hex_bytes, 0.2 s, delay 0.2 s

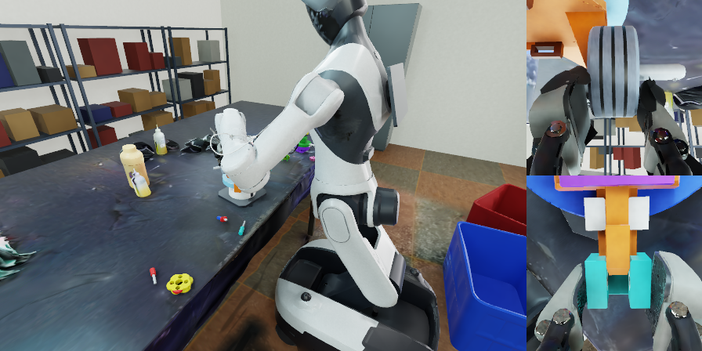R 16 569 1145, -45 87 -18, -40 -1 92, 44. L -171 503 1061, -20 87 45, -91 0 -41, 33. Camera 684, 0 47 88, 100 0 0

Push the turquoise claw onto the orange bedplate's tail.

83B800822800800800FFF7FE7E37FD80B803803FFF
